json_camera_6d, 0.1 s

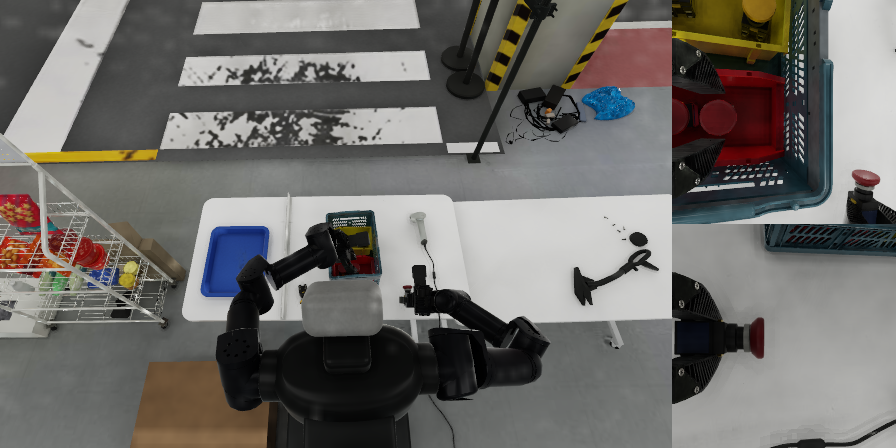R 290 305 1471, -2 20 98, 100 0 2, 29. L 71 163 1484, 36 44 82, 6 87 -49, 45. Camera 1489, -2 -49 -87
{"right": {"position": [0.290, 0.305, 1.471], "rotation": [-0.002, -0.979, 0.202, 1.000, 0.002, 0.024], "gripper": 0.029}, "left": {"position": [0.071, 0.163, 1.484], "rotation": [0.931, -0.224, -0.288, 0.057, 0.869, -0.492], "gripper": 0.045}}

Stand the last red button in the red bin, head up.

{"right": {"position": [0.283, 0.272, 1.416], "rotation": [-0.039, -0.998, 0.054, 0.994, -0.033, 0.105], "gripper": 0.008}, "left": {"position": [0.058, 0.117, 1.431], "rotation": [0.911, -0.297, -0.287, 0.100, 0.833, -0.544], "gripper": 0.056}}
